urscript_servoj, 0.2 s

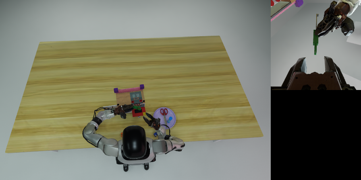R joints -10 -51 70 0 82 -70 44, 226 -81 254, 54 66 53, -84 48 26, 31. L joints -49 61 -63 6 -1 -48 0, 281 9 288, 23 -97 1, 40 10 91, 14. Camera -110 -7 1299, 46 -1 -89, -4 -100 -1
servoj([-0.1789, -0.8859, 1.2241, 0.0060, 1.4309, -1.2158, 0.7630]) # right
rq_move(157) # right
servoj([-0.8529, 1.0711, -1.1022, 0.1039, -0.0191, -0.8347, -0.0024]) # left
rq_move(210) # left

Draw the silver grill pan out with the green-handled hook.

servoj([-0.2475, -0.8702, 1.2353, -0.0338, 1.3578, -1.1629, 0.6290]) # right
rq_move(152) # right
servoj([-0.8672, 1.0651, -1.0887, 0.1084, -0.0197, -0.8441, 0.0016]) # left
rq_move(255) # left
